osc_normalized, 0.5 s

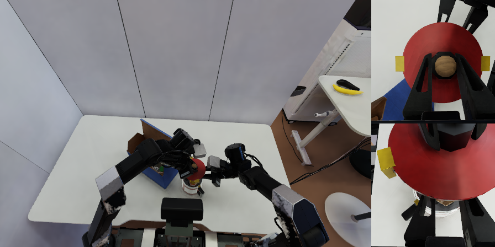R 246 -69 153, 8 86 -50, 100 -9 1, 25. L 248 -41 206, 16 -58 -80, -96 -27 0, 28. Camera -45 -3 853, 62 1 -78, 5 -100 3

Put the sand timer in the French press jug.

[-0.003, -0.001, -0.036, 0.003, -0.008, 0.010, 0.71, 0.000, 0.000, 0.000, 0.000, 0.000, 0.000, 0.64]
